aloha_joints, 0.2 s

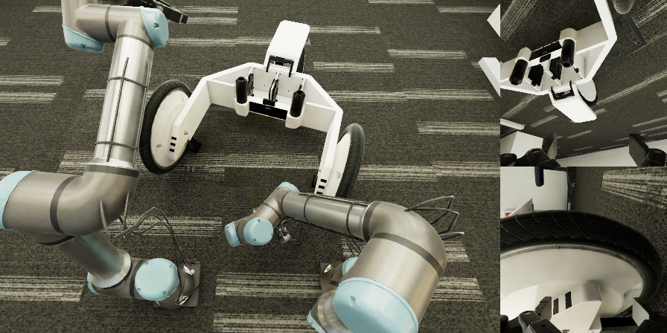R joints 138 -84 130 -73 -155 65, 256 -187 184, 42 -88 -20, -9 17 -98, 88. L joints 84 -79 58 -112 -119 26, 679 243 637, 55 -55 -64, 70 72 -1, 80. Camera -104 37 1076, 50 -1 -86, -1 -100 1
[1.462, -1.373, 1.007, -1.960, -2.074, 0.460, 0.92, 2.416, -1.462, 2.261, -1.266, -2.703, 1.141, 1.00]

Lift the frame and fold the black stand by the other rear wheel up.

[1.360, -1.330, 1.162, -2.082, -2.160, 0.565, 0.91, 2.416, -1.462, 2.261, -1.266, -2.703, 1.141, 1.00]
